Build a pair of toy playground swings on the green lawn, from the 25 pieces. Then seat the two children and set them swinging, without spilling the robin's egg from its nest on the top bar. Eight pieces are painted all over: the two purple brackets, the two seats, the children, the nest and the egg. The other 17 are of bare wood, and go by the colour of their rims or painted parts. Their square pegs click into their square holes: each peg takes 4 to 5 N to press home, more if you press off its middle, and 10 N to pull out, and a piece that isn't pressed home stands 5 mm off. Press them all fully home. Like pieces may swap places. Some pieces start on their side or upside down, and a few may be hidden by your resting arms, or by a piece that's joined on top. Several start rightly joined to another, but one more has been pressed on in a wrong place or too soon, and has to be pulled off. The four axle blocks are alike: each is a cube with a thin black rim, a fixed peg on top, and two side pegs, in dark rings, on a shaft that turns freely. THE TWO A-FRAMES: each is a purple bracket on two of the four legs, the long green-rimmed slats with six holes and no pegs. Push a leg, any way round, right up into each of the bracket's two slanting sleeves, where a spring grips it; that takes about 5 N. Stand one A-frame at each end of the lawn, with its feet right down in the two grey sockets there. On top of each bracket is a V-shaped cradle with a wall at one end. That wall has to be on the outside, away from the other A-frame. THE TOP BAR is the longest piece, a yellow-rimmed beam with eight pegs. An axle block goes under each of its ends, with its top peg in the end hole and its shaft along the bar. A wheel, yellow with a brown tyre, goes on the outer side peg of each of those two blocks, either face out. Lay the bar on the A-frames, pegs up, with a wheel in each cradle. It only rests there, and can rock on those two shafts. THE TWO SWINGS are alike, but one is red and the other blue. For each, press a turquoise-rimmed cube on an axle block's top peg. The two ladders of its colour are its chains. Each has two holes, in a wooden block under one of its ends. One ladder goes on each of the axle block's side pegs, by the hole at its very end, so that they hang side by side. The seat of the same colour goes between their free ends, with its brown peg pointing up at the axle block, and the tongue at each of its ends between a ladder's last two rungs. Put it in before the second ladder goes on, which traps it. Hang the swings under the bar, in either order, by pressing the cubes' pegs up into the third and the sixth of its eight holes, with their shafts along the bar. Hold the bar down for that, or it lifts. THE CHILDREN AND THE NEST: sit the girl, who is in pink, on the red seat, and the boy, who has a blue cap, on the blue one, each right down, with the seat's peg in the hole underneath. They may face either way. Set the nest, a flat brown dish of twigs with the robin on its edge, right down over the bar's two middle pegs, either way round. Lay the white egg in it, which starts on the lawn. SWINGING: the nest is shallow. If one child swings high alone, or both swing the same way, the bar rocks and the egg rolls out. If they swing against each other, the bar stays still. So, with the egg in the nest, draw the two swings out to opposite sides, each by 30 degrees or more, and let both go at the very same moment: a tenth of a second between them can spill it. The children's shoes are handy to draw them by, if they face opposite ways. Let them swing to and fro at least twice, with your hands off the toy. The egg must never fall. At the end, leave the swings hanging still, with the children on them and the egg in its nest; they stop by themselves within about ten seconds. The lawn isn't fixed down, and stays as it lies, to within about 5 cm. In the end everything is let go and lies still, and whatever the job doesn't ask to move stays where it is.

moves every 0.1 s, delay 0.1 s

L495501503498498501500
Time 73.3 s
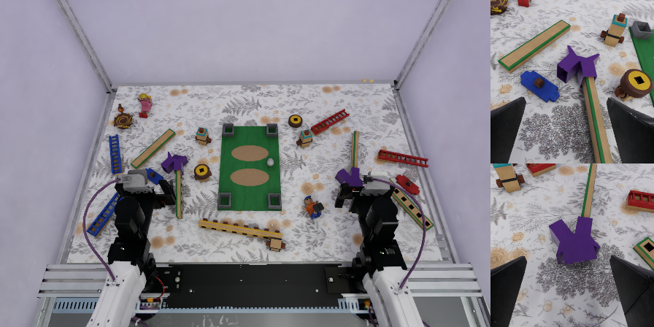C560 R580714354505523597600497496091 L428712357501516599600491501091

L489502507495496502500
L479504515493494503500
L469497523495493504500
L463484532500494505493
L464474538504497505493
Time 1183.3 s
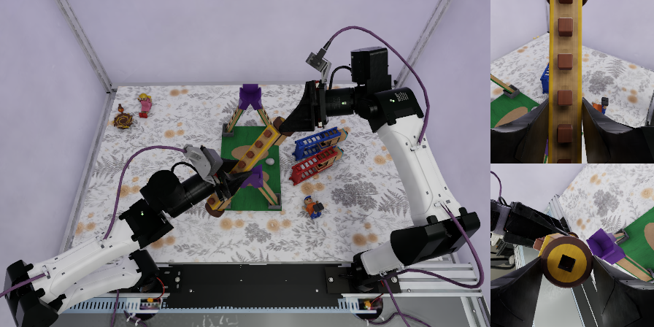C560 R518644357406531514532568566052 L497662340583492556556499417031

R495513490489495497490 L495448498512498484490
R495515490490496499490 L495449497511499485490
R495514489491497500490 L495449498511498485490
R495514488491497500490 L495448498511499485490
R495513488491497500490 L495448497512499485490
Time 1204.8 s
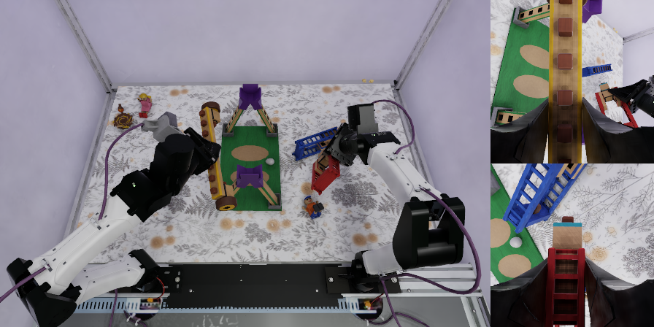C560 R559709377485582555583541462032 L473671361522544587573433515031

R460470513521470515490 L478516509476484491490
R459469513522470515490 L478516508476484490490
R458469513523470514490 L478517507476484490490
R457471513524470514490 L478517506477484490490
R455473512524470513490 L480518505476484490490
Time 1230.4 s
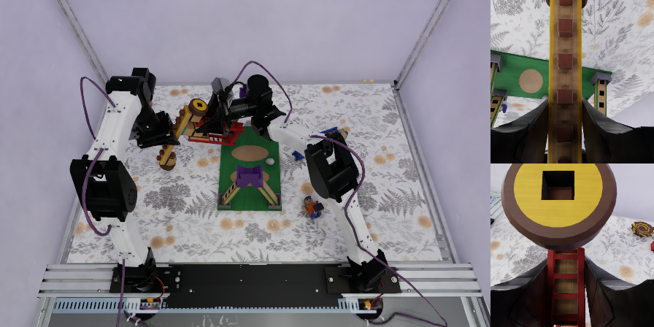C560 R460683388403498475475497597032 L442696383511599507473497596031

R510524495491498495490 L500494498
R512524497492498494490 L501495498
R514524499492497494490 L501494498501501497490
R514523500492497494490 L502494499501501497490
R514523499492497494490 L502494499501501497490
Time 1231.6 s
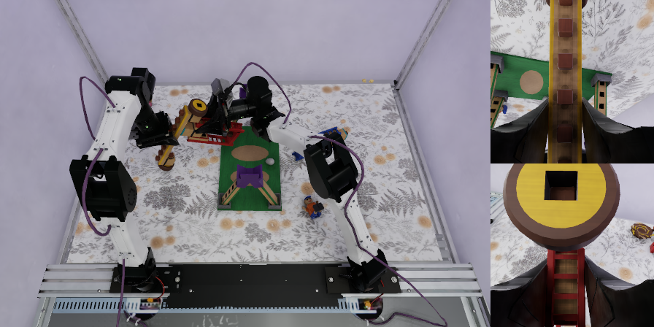C560 R459684388403497475475496597032 L441696383510599506473497596031

R515523500491497494490 L502496500
R515524500491497494490 L502496500
R515524500491497494490 L502496500
R515524500491497493490 L502496500
R514519500492498495490 L505498499501501498490
R514514501494498496490 L507499498500502498490
R512510498495497496490 L508501497
R510507496496497497490 L509502497499503498490
R508505495497497497490 L510502497499503498490
R508504495497497498490 L510503496499503498490
R507502494498497498490 L511503496498503498490
R506499494499497499490 L511504496498503498490
R505496493500497499490 L512505495498504498490
R504495493500497500490 L513506495497504498490
R505495493500497500490 L513506495497504498490
R506495495 L513506495497504498490
R507495495 L512506495497504498490
R507495495 L513506495497504498490
R507495495 L512506495497504498490
R507495495 L512506495497504498490
R507495495 L512506495497504498490
R506495495 L512506495498504498490
R505495494500497500490 L512506495498504498490
R504495494 L512506496498504498490
R504495494 L512506496498504498490
R504495494 L512506496498504498490
R503495494 L512506496498504498490
R504495494 L512506496498504498490
R504495494 L510506496498503498490
R503495494 L509505496498503498490
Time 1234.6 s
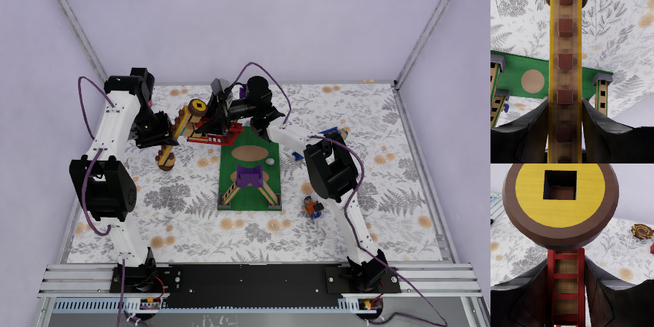C560 R459683388403497475475497597032 L442696383511599506474497596031

R503495494 L509505497498503498490
R503495495 L508505497498502498490
R503495495 L507505497498502498490
R503495495 L507505497498502498490
R502495495 L508505497498502498490
R503495495 L508505497498502498490
R503495495 L507505497498502498490
R503495495 L507505497498502498490
R503495495 L507505497498502498490
R502495495 L507505497498502498490
R502495496 L507505497498502498490
R502495496 L507505497498502498490
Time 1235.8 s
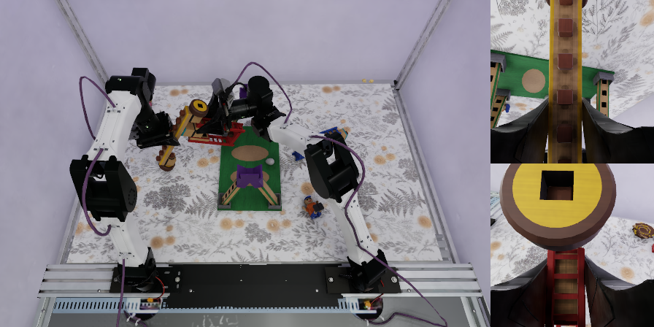C560 R460683387403497474474497597032 L442696382511599505474498597031

R501495497 L505505497498502498490
R501495498 L504504498
R500494498 L503504499
R500494499 L503503499
R499494498502499501522 L503503499
R498494496502499501522 L503503499
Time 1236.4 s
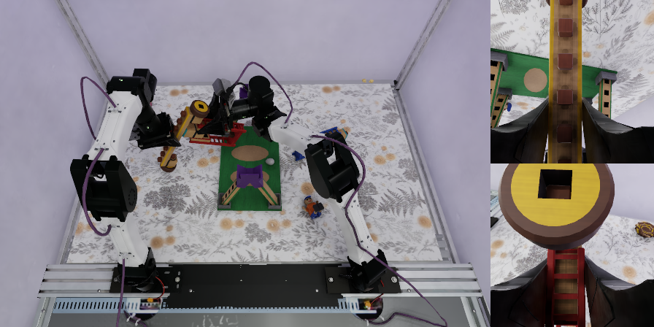C560 R460684387404497473473498596032 L443697382512599505475499597031

R499494497502499501522 L503503499
R498497497
R498503498 L497500501
R497507499 L497499502
R505504502 L497499502
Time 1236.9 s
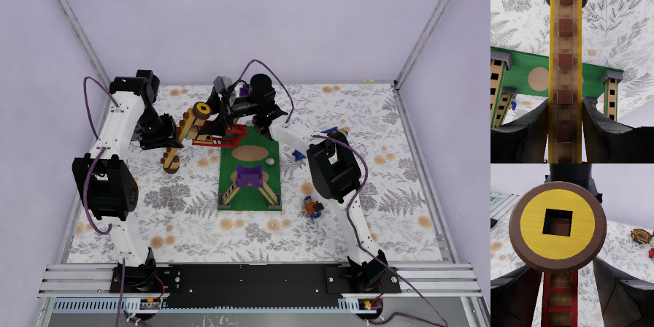C560 R461680387404496473473494596053 L445698381513599503478501597031

R513501505498500498500 L498499501
R524494508 L498499502
R532489509 L498499502
R540488512497501498500 L498499502
R542490513496501497500 L497499502
R541493511495500497500 L497499502
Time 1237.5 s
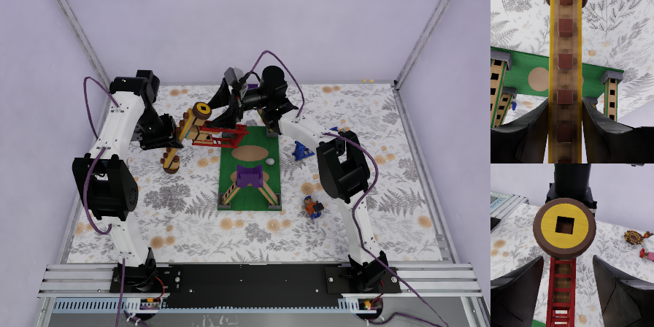C560 R471671389404496473474490596053 L445698381513599502478501597031

R540494509493500496500 L498499501
R531499506493499496500 L498499502
R526501505486504495500 L498499501
R522503505480508494500 L498499501
R521505505475513494500 L498499501
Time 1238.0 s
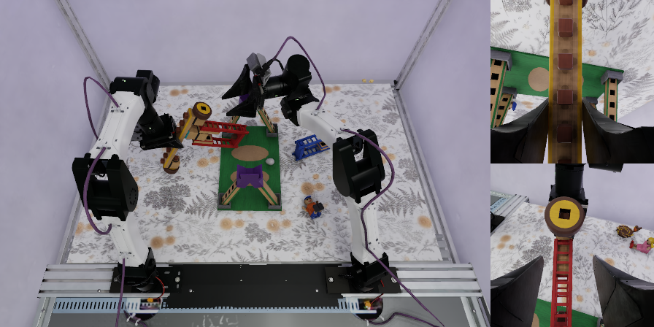C560 R484665391403497476476494597053 L445698381513599502478501597031

R521505509472516493500 L498499502
R522508514470519493500 L498499502
R521512517468520493500 L498499502
R521517517467521492500 L498499502
R520520517467522492500 L498499502
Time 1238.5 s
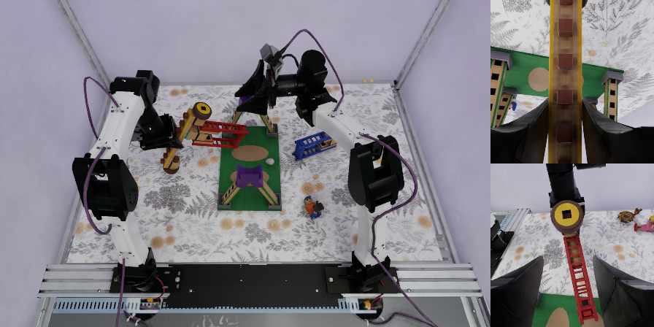C560 R492660392400498493493517598053 L445698381513599502478501597031

R520520516467522492500 L498499502
R521521515468522492500 L498499502
R522523515468522492500 L498499502
R523525515468522492500 L498499502
R523528515469522492500 L498499502
